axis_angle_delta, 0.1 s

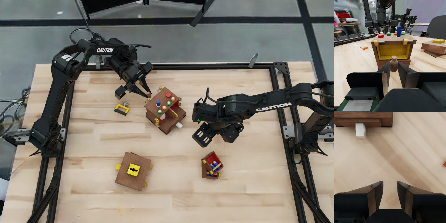R 67 -124 62, 17 20 -96, 73 -68 -1, 22. L 210 105 67, -66 -70 -27, -72 69 -3, 16. Camera -309 19 1022, 42 1 -91, -1 -100 -1

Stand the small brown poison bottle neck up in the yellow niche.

right position: 0.0 0.0 0.0; rotation: -0.70 0.42 0.58 0.1; gripper: 2.2
left position: -0.4 -0.3 -0.1; rotation: 0.16 0.98 0.14 0.2; gripper: 0.0
